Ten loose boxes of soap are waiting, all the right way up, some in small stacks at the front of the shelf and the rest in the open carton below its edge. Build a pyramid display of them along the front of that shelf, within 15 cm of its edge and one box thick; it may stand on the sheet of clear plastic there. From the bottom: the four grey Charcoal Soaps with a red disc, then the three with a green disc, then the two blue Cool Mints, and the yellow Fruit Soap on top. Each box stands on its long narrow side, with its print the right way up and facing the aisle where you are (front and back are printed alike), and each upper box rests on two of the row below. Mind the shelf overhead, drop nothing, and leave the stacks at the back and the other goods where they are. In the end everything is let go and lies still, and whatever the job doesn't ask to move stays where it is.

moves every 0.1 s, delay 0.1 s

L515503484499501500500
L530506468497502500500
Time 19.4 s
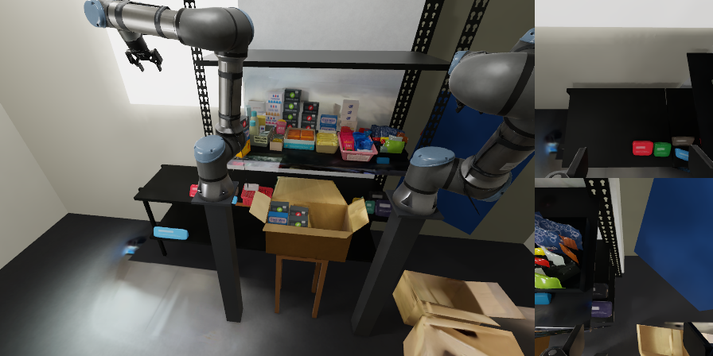C534 R701585493503589545599502490087 L357555558507588547599498488087

L551510445496503501500
L568513427494503501500
L579515416493503501500
L585517411492503501500
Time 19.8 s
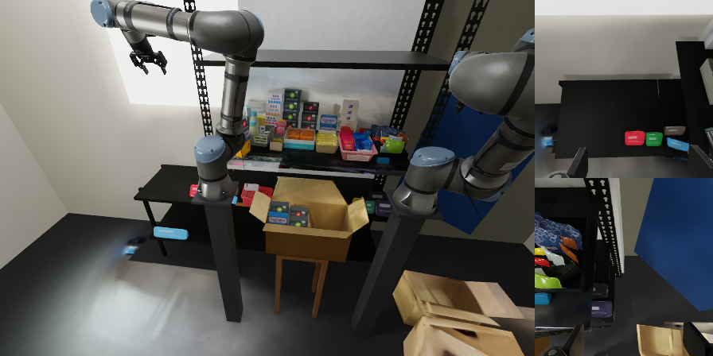C534 R701585493503589545599502490087 L367557547508589544599498486087

L588518411491503502500
L590519413490503502500
L593520419488503503500
L596520425486503503500
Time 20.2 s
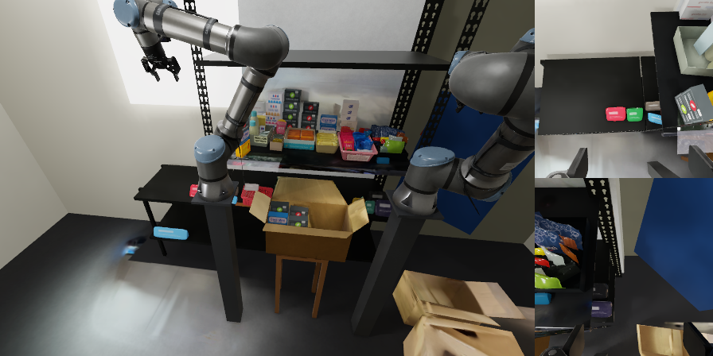C534 R701585493503589545599502490087 L388561526508592538599498484087

L601520433484503504500
L606521440483503504500
L608520450483504505500
L609519457484505505500
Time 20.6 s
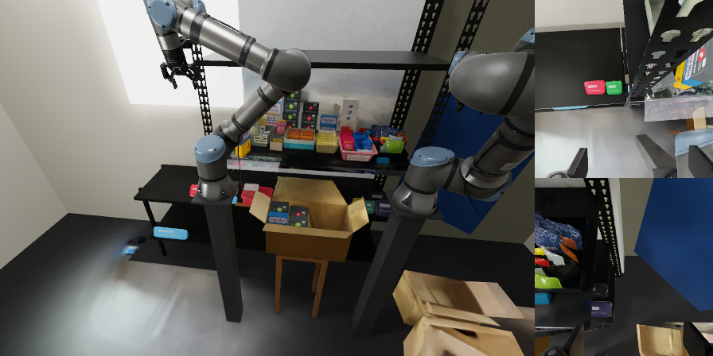C534 R701585493503589545599502490087 L413565509506597525598499482087

L612519465487508505500
L615519469489510505500
L616519472495512503500
L616519474499514501500
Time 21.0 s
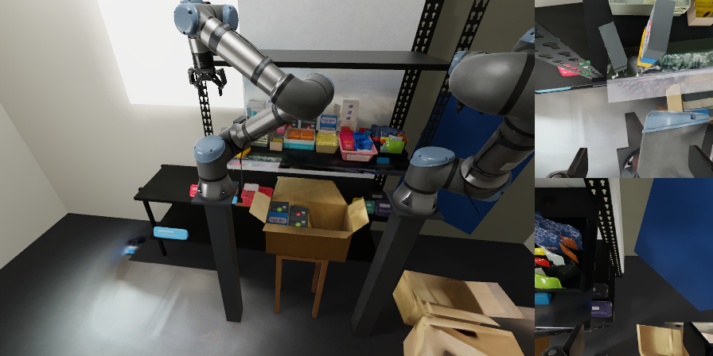C534 R701585493503589545599502490087 L440570502504599513597499476087

L612518475504514499500
L608517476507514497500
L592514479508512496500
L576511483508510496500
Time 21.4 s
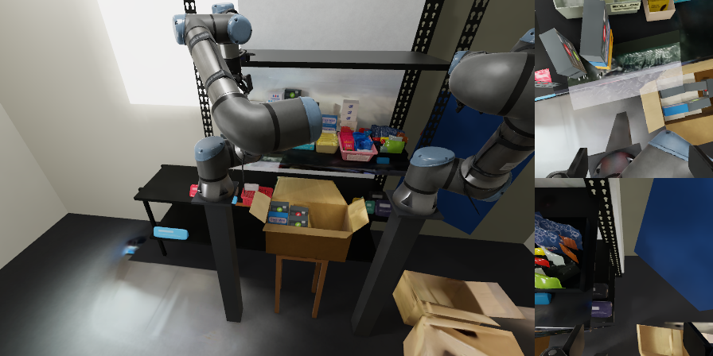C534 R701585493503589545599502490087 L465574497505599514594500466087

L555508488506507497500
L537506492505505498500
L522504496503503499500
L512502498
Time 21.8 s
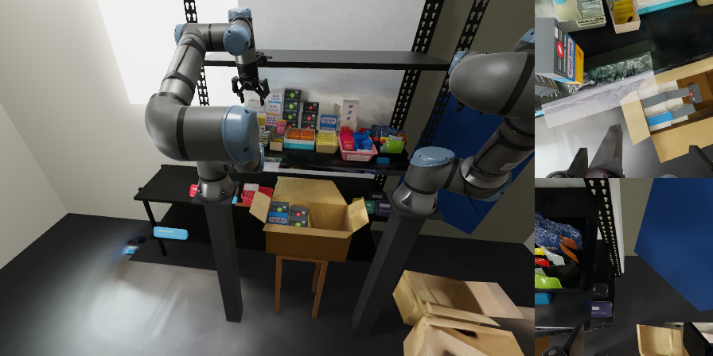C534 R701585493503589545599502490087 L480576494509598519591500459087

L506501499
L503500500
hold
hold
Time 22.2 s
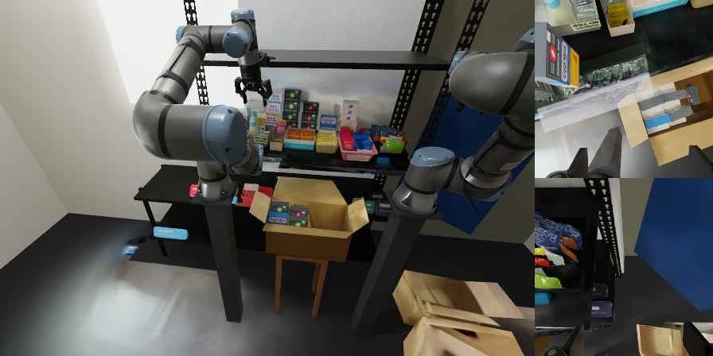C534 R701585493503589545599502490087 L483576493509598520591500458087

hold
hold
hold
hold
L488513513502499499472
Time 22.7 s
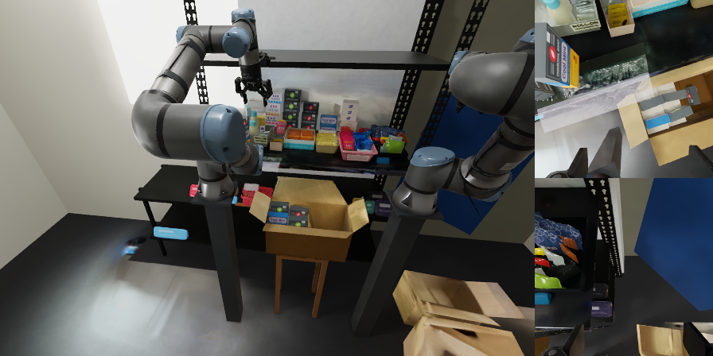C534 R701585493503589545599502490087 L483576494509598520591500458087

L476527526505499498472
L458546543509498497472
L443561557513498496490
L435561567515498495484
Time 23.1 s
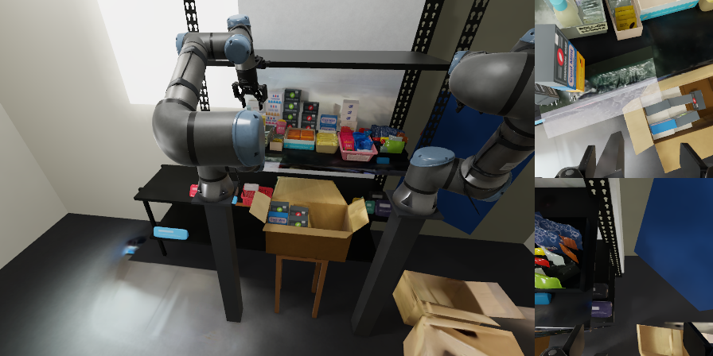C534 R701585493503589545599502490087 L478582499510597523591500459069

L431556574517499494500
L437542573518500493500
L445529570519501492500
L459519555516501493500
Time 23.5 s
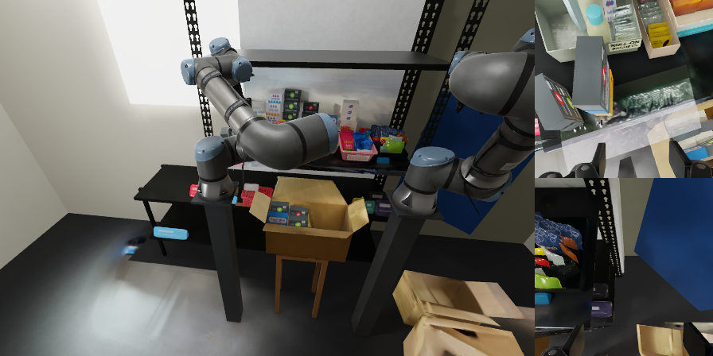C534 R701585493503589545599502490087 L463596515515593535592500460059

L472513541513502494500
L486510526508501496500
L495509516504501498500
L500506509
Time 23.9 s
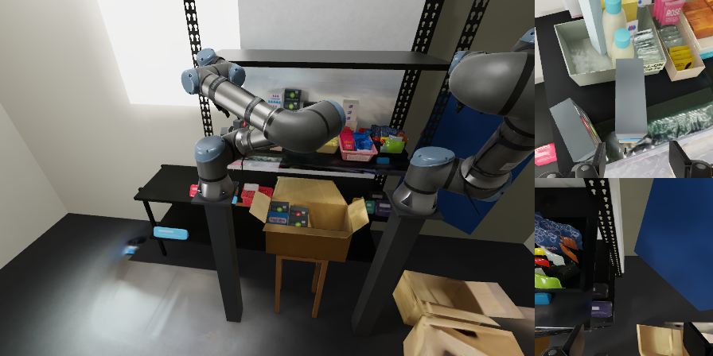C534 R701585493503589545599502490087 L455600526520587545591500459059

L502504505
L502502503
L501501501
hold
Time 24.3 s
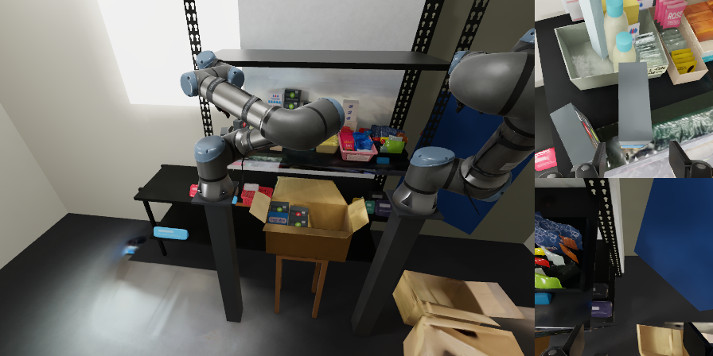C534 R701585493503589545599502490087 L455601528521587546591500458059

hold
hold
L506510510
L512520519
L517529528
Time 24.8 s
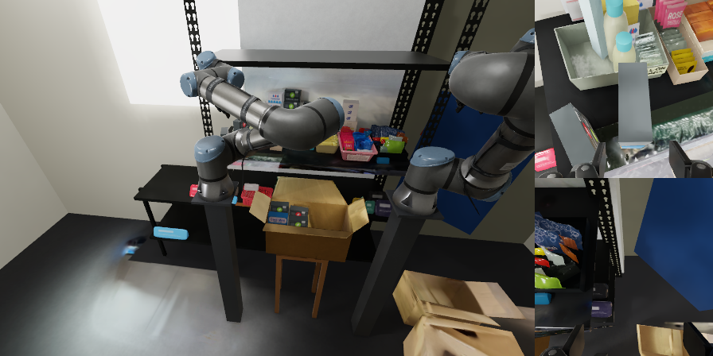C534 R701585493503589545599502490087 L455601529521587546591500458059

L520535534
L517531531
L513525525
L509519519
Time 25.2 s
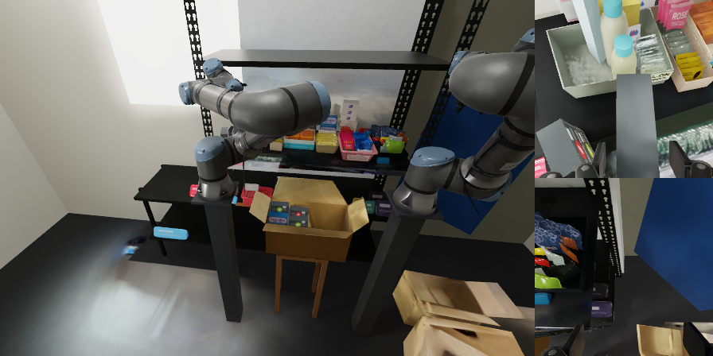C534 R701585493503589545599502490087 L459609536521587545591500458059

L506514514
L503509509500500500460
L502505505500500500460
L501502503500500500460
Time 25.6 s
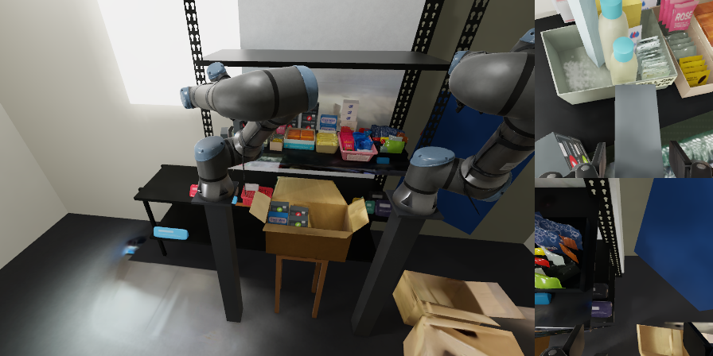C534 R701585493503589545599502490087 L460612540521587545591500458059

hold
L500500500500500500460
L500500500500500500463
L500500500500500500463
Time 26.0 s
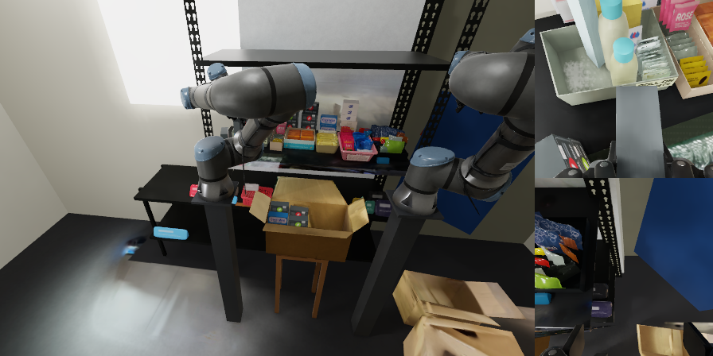C534 R701585493503589545599502490087 L461613540521587545591500458037

L508488498500503500463
L516476496500506500490
L539483491500516500490
L560493486500524500490
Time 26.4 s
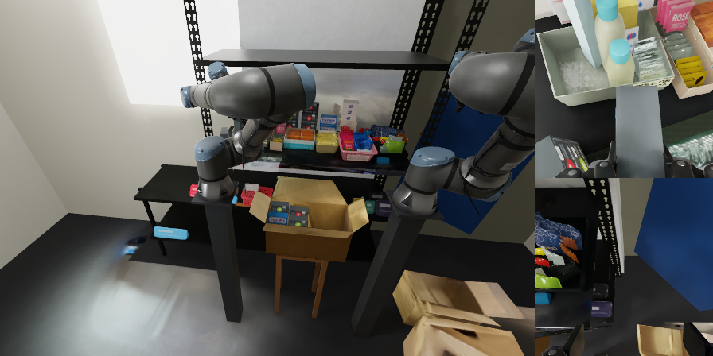C534 R701585493503589545599502490087 L462611540522587545590500456037

L585512479500536500490
L605528473500545500490
L613538469500550500490
L616545466500552500490
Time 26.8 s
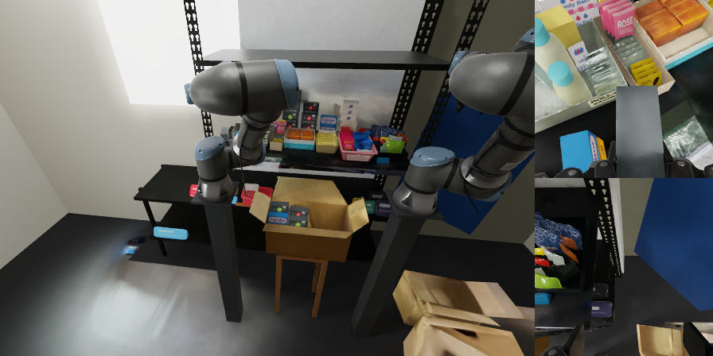C534 R701585493503589545599502490087 L480612536532587537576500434037

L616547465500552500490
L615548465500552499490
L614548465500551499490
L613548466501551499490
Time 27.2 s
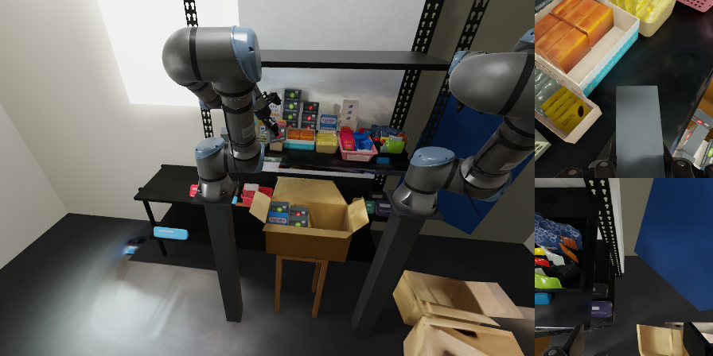C534 R701585493503589545599502490087 L508623529545587520541500409037

L602543470501545499490
L591539474501540500490
L570530481501530500490
L551523487500522500490
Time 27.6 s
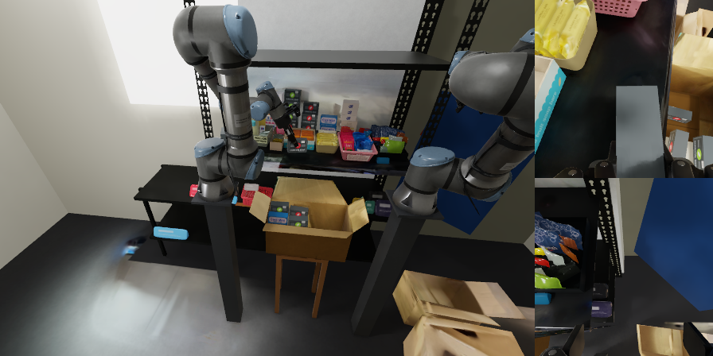C534 R701585493503589545599502490087 L533634522550587502503500400037

L533516493500514500490
L521512496500509500490
L512508499500505499490
L507504500
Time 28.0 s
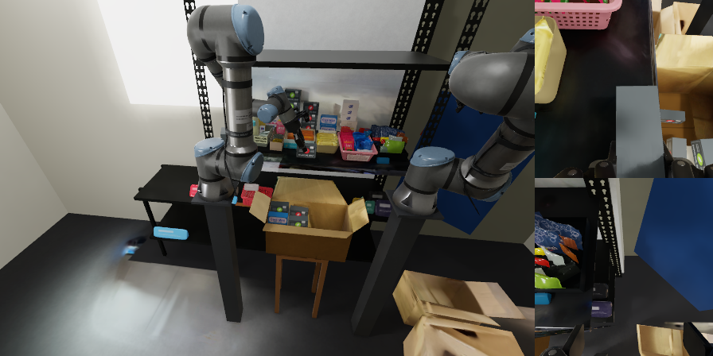C534 R701585493503589545599502490087 L542639520549587494489500401037

L504502500
L502500501
hold
hold
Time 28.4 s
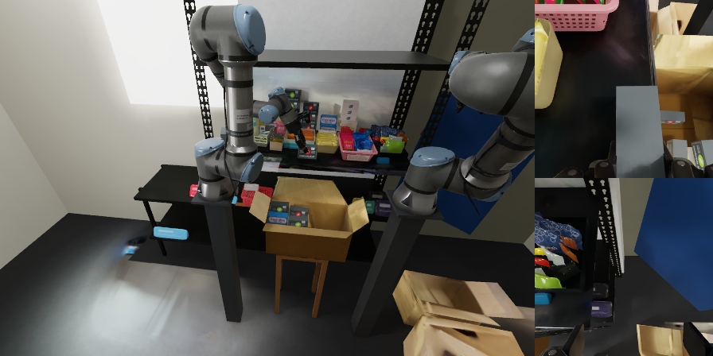C534 R701585493503589545599502490087 L544640519550587493487500401037

hold
L500505501
L500511501
L499515501
L498519500
L498517499
L499515499
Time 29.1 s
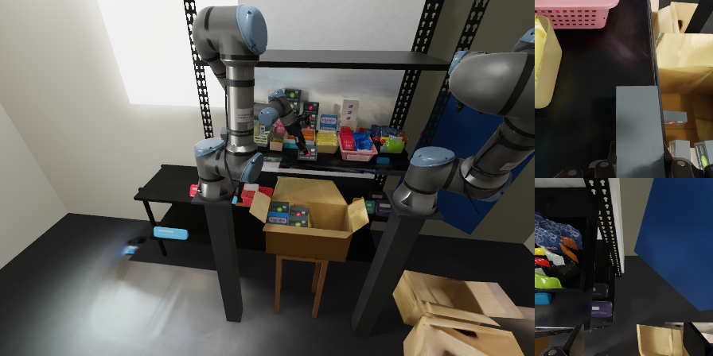C534 R701585493503589545599502490087 L544643520550586494487500401037

L499510499
L499507499
L499504499500500501523
L499503499500500501523
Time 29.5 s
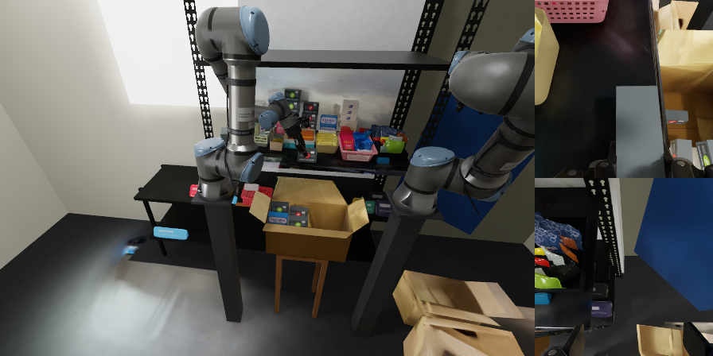C534 R701585493503589545599502490087 L544645520550586494487500401037

L499502499500500501523
L499502499500500500523
L500501499500500500521
L500501499500500500506
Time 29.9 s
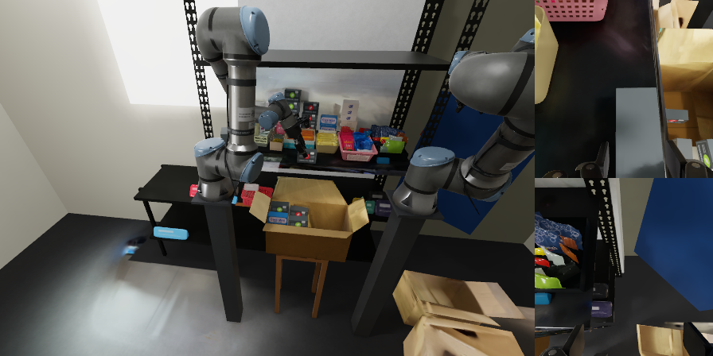C534 R701585493503589545599502490087 L543646520550587494487500401057

hold
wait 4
L489480502
L478461503
L465449503500498500500
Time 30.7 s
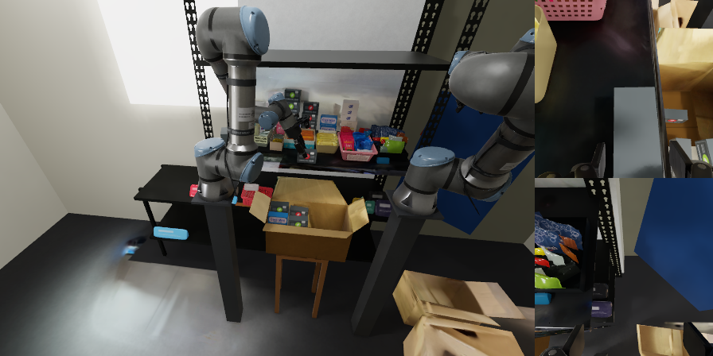C534 R701585493503589545599502490087 L543645519549587493487500401060

L457443503500497499500
R482511493501494500464 L436448498500490499500
R463521486502488501464 L417455494500484499500
R438537477503479501464 L401459491500479500500
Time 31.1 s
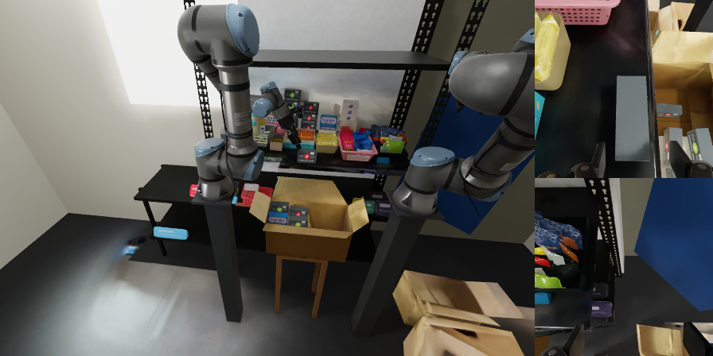C534 R700585493502589546600502491087 L532632520550587495490500400060

R418548470504473502490 L391461489500475500500
R405557468503467503474 L387460490500473501500
R398562468503463503489 L387458490500472502500
R395565472501459504500 L388456490500470502500
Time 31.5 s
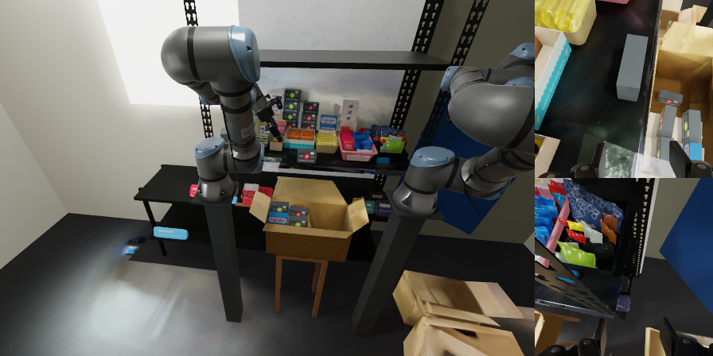C534 R682595487491588547599504511051 L506622518550587505510500400060

R394566476499456504500 L389455490499470503500
R399565485496455503500 L389452491499469503500
R403563491494456502500 L390451492499468503500
R406561499491458499500 L388450492500468502500
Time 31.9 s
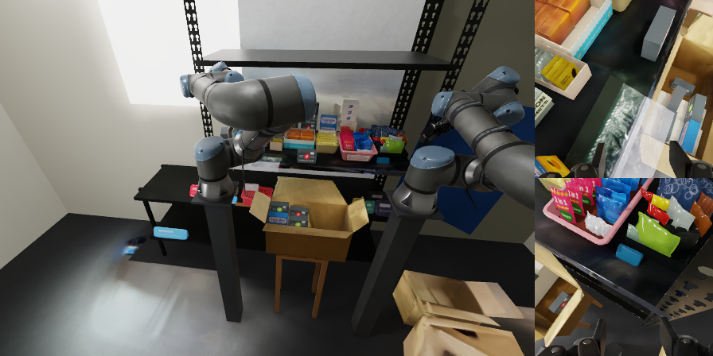C534 R657610481473587541589507545051 L478611517545588516534500406060

R406560505489460496500 L387449493500468501500
R403563510486462492500 L386449495501468500500
R400566514484463488500 L384449497502468499500
R398569514485467485500 L388451503502469499500
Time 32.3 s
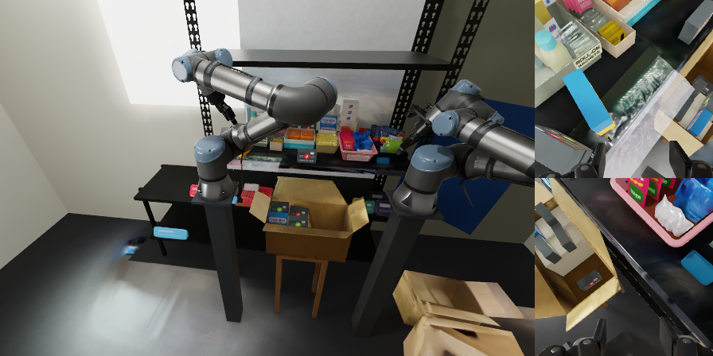C534 R634625482464591521569510572051 L451600515538588527558500418060

R398571512486470483500 L391453508502470498500
R399573505490474483500 L394453519502472498500
R399574500493478484500 L394452529502472498500
R401576494497481488500 L395451542501473499500
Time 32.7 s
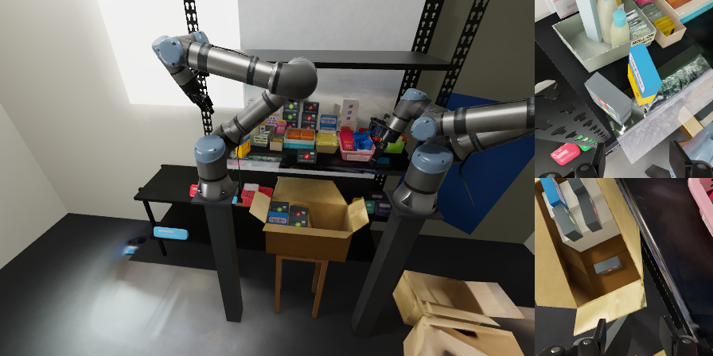C534 R609641486473596502550512586051 L425588517531588537576500435060

R403577490500484491500 L397451553501474499500
R408580488504486497500 L400451561500475500500
R412582488507488502500 L403452567500476500500
R419581491509490507500 L404452569499477499500
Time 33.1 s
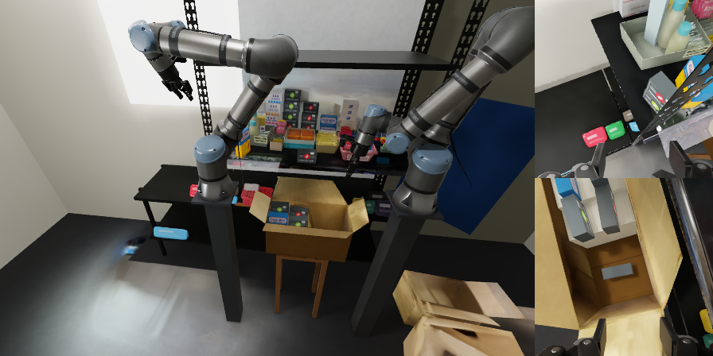C534 R585659484481598498538509592051 L400576528523587543589500454060

R427579494510491510500 L405453571499477499500
R432583498511492513500 L408454569499478499527
R435587502511492516500 L411456568500478499527
R442581506510493516500 L425462557500481500527
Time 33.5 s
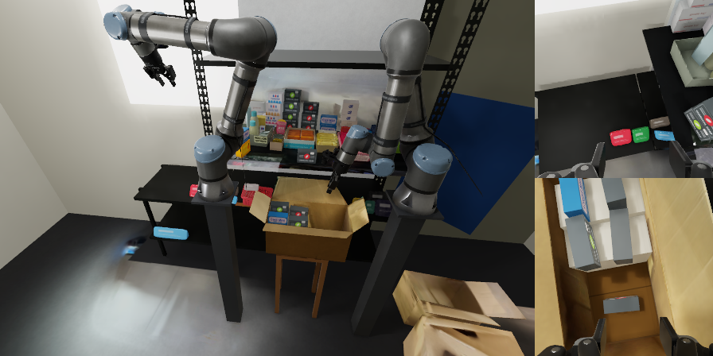C534 R566678483474596504530504595051 L377565544515588546596498471060

R449573509509494515500 L438468547500484500527
R462555508506495511500 L456477533500489500516
R472540507504497508500 L470484522500493500500
R481526505502498504500 L481490514500496500500
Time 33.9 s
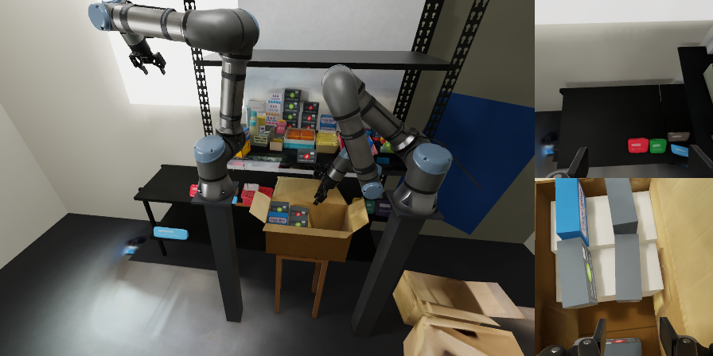C534 R553695485462592509525501597051 L361557555509588547599498485087

R487517504 L488493509
R492510503 L493495505
R496506502 L496497503
R498503501 L497498502
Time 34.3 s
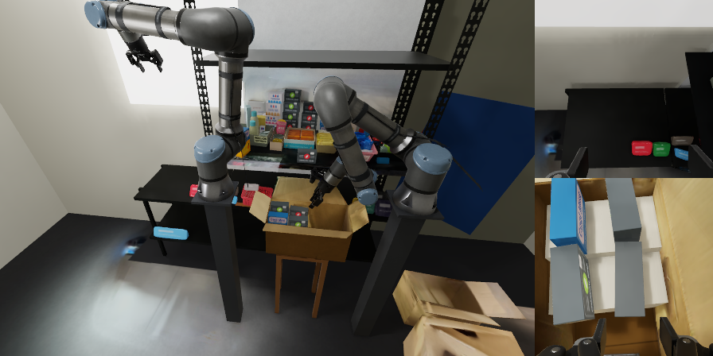C534 R549700486459591510523500597051 L358556558508588547599498488087

L498498501
hold
hold
hold
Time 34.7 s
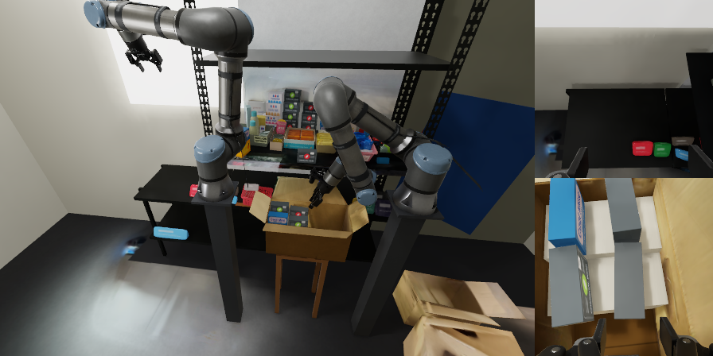C534 R549701486459591510523500597051 L357555558508588547599498488087

hold
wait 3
R487516503
R473531506
R467538508
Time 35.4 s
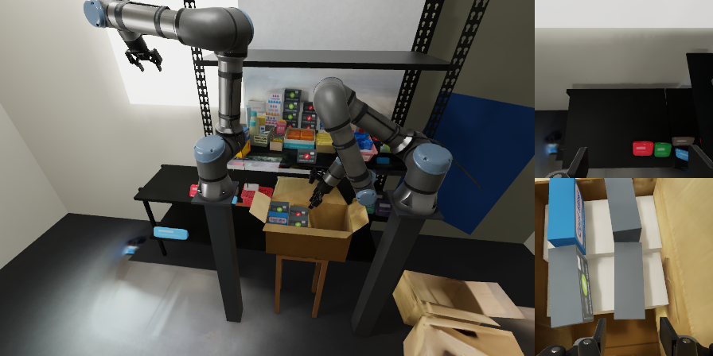C534 R548702486459591510523500597051 L357555558508588548599498488087

R465540508
R472532507
R479524505
R485516504
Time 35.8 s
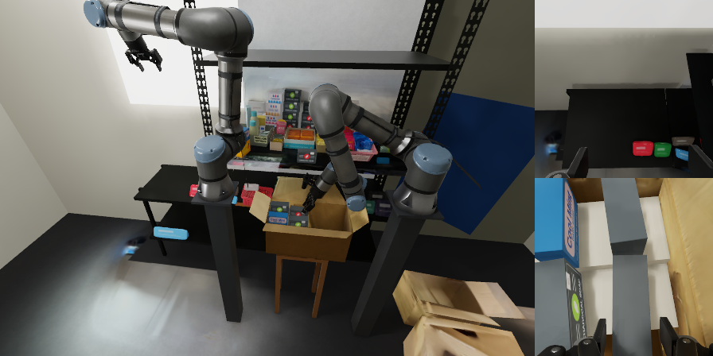C534 R540711488459591510523500597051 L357555558508588547599498488087

R489512503
R493507502500500500460
R496504501500500500460
R498501500500500500460
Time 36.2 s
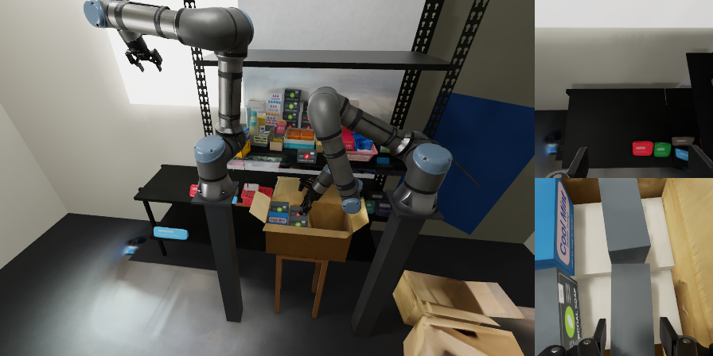C534 R538714488459591510523500597051 L357555558508588547599498488087

hold
R500500500500500500460
R500500500500500500464
R500500500500500500464
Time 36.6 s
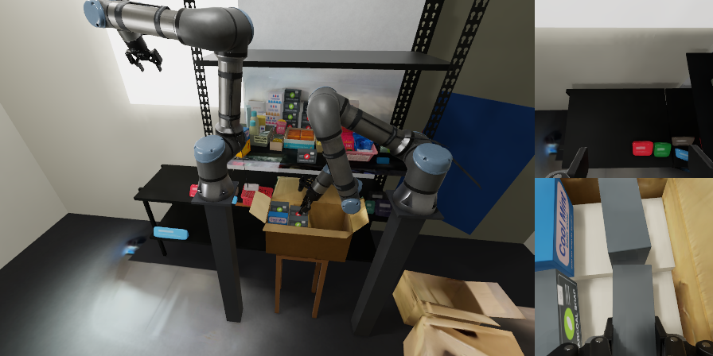C534 R537714488459591510523500597036 L357555558508588547599498488087

R508481493500499500464
R516462487
R517430485500497500490
R514403486501495501490
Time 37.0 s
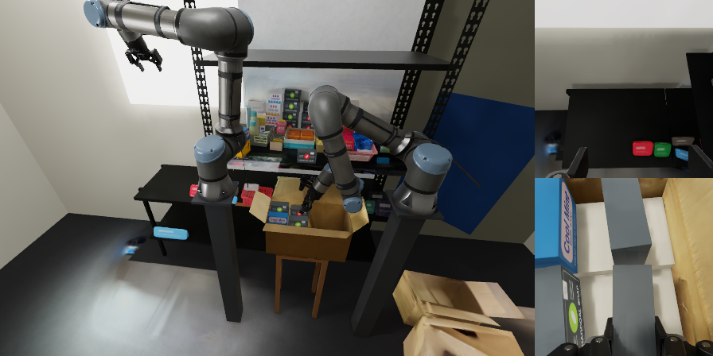C534 R539711487460591509523500597036 L357555558508588547599498488087

R502386496501495501490
R490377505500495501490
R479376516500496501490
R471377525500496501490
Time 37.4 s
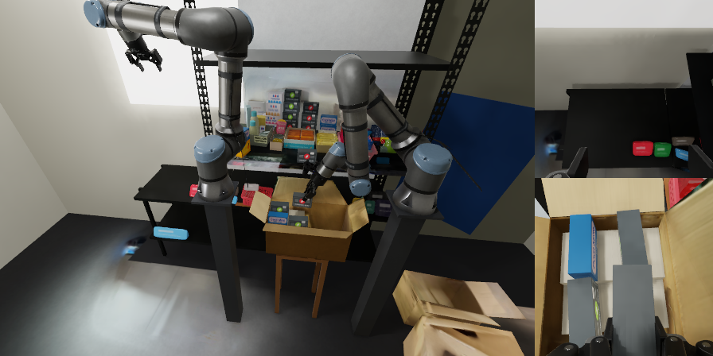C534 R539686486459591508519500598036 L357555558508588547599498488087

R466380532500496500490
R463381537500496501490
R458394544500496500490
R455406549500497501490
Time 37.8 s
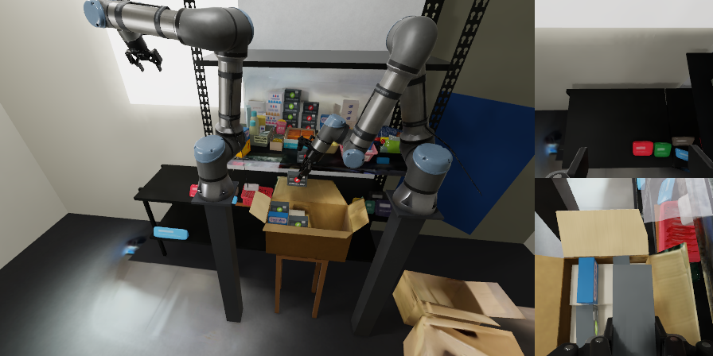C534 R531658493459591507516500599036 L357555558508588547599498488087

R452429560
R450449570500498500490
R464469572
R478484572
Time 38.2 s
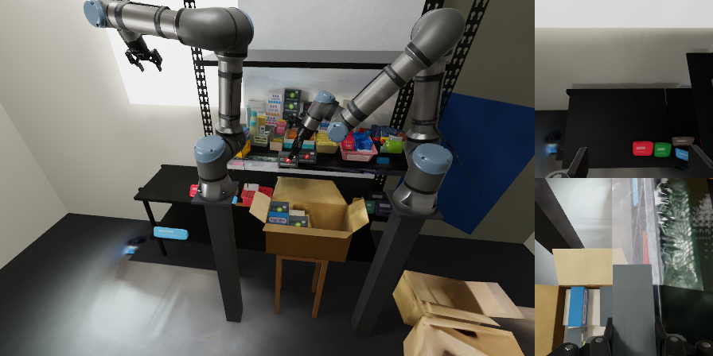C534 R519640506458591506514500599036 L357555558508588547599498488087

R493494556
R502500541
R507503525
R509504513
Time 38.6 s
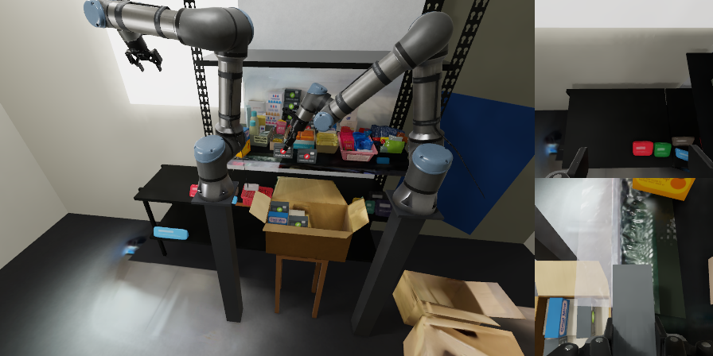C534 R516637520458591505513500599036 L357555558508588547599498488087

R507503507
R505502503
R503502501
R502501500
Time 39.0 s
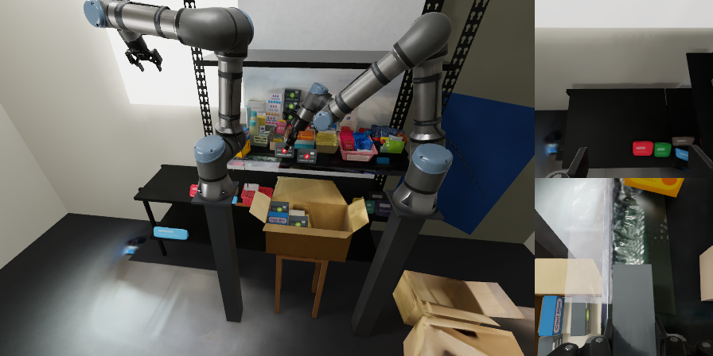C534 R518638523458591505513500599036 L357555558508588547599498488087

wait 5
R502506500
R504511500
R504516500
R505519500
